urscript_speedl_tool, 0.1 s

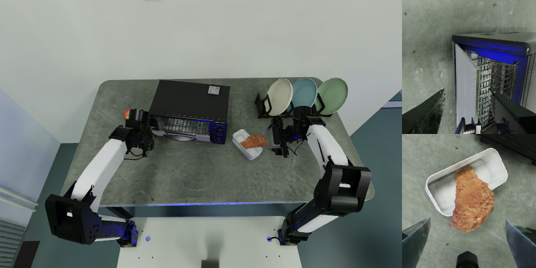R 293 767 477, -41 85 32, -5 -37 93, 76. L -200 713 475, 7 80 59, 9 -60 80, 45. Camera 900, 0 83 55, 100 0 0

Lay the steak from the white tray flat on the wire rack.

speedl(in_tool([0.000, 0.000, 0.000, 0.00, 0.00, 0.00]), a=5) # right
rq_move(35) # right
speedl(in_tool([-0.010, -0.062, 0.109, 0.04, 0.00, 0.00]), a=5) # left
rq_move(125) # left
